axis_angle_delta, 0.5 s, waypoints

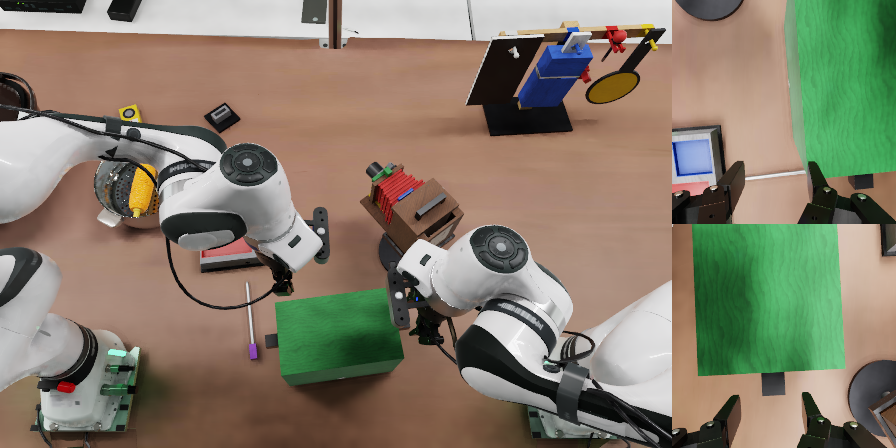R 62 -158 219, -2 16 -99, 99 14 0, 55. L 132 84 254, -7 -6 -100, -99 -7 8, 56. Camera -151 -7 1105, 42 0 -91, 2 -100 1

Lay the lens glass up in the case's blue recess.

right position: 2.4 -0.3 6.3; rotation: -0.08 -0.21 0.97 4.7; gripper: 0.0
left position: 7.1 -3.7 -0.6; rotation: -0.46 0.40 -0.79 11.2
